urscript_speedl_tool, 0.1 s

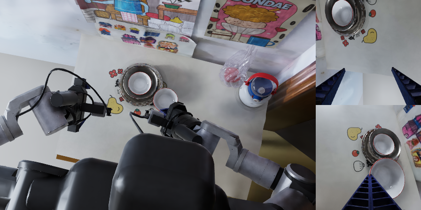R 12 1322 191, -49 76 42, 34 -28 90, 3. L -235 1274 208, 24 95 19, -15 23 -96, 103. Camera 1435, 0 99 16, 100 0 0

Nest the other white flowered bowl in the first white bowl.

speedl(in_tool([0.140, 0.062, 0.096, 0.04, 0.12, -0.12]), a=5) # right
rq_move(255) # right
speedl(in_tool([0.000, 0.000, 0.000, 0.00, 0.00, 0.00]), a=5) # left
rq_move(0) # left
